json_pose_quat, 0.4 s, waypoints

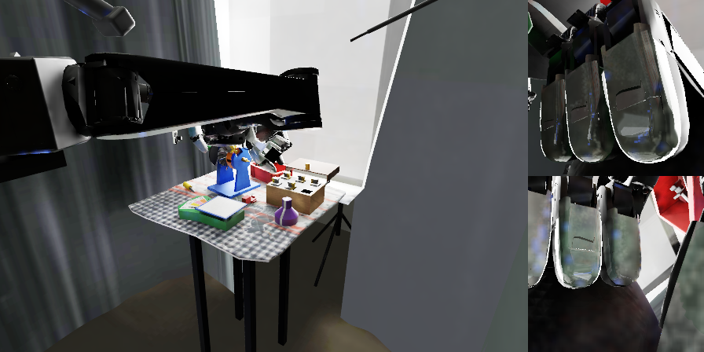R 499 -101 119, 26 26 -93, -96 -1 -28, 26, tips 52 99 65, 58 50 72, 21 78 1, 33 77 -15, 45 76 -30. L 479 155 129, -26 -79 -56, 96 -17 -21, 13, tips 28 -99 67, 31 -62 74, 12 -85 1, 27 -83 -11, 43 -81 -24. Camera -200 -564 416, 75 55 -37, 59 -81 0
{"right": {"position": [0.499, -0.101, 0.119], "rotation": [0.190, -0.712, 0.676, -0.004], "gripper": 0.026, "thumb": [0.052, 0.099, 0.065], "index": [0.058, 0.050, 0.072], "middle": [0.021, 0.078, 0.001], "ring": [0.033, 0.077, -0.015], "little": [0.045, 0.076, -0.030]}, "left": {"position": [0.479, 0.155, 0.129], "rotation": [0.226, 0.643, 0.604, -0.414], "gripper": 0.013, "thumb": [0.028, -0.099, 0.067], "index": [0.031, -0.062, 0.074], "middle": [0.012, -0.085, 0.001], "ring": [0.027, -0.083, -0.011], "little": [0.043, -0.081, -0.024]}}

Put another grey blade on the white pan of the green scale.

{"right": {"position": [0.504, -0.099, 0.069], "rotation": [0.052, -0.722, 0.690, -0.024], "gripper": 0.022, "thumb": [0.052, 0.099, 0.066], "index": [0.058, 0.049, 0.073]}, "left": {"position": [0.478, 0.153, 0.130], "rotation": [0.229, 0.643, 0.608, -0.406], "gripper": 0.000, "thumb": [0.028, -0.100, 0.068]}}
